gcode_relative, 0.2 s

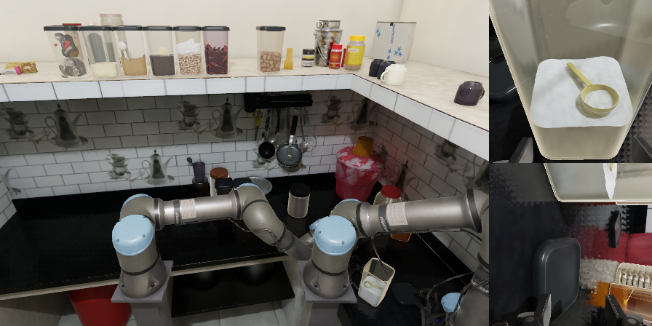R 78 -736 59, 89 7 -45, 45 5 89, 53. L 164 -547 33, -65 -56 -52, -66 75 0, 88. Camera -644 -30 1058, 88 0 -47, 0 -100 0

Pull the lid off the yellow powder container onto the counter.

T1 G91 G1 X-1.2 Y0.3 Z2.2 A-0.1 B0.2 C0.0 S52.8
T2 G91 G1 X1.0 Y0.9 Z1.6 A0.0 B0.0 C0.0 S87.6
